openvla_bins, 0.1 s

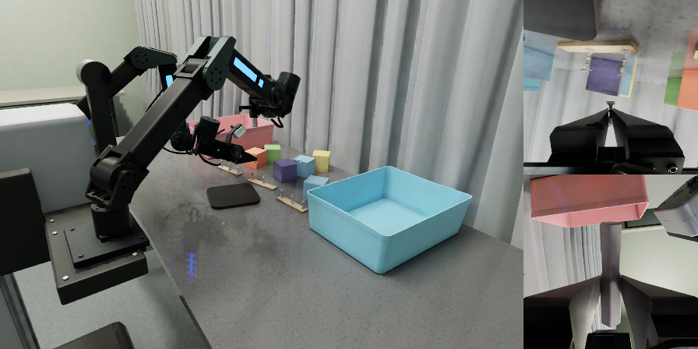R -23 -213 1113, -44 -11 89, -90 8 -44, 20. L -29 -52 1126, 90 22 38, -34 -18 92, 5. Camera 470, -1 -92 -39

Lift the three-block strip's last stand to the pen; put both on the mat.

128 128 128 128 128 128 0 128 116 130 127 129 125 0
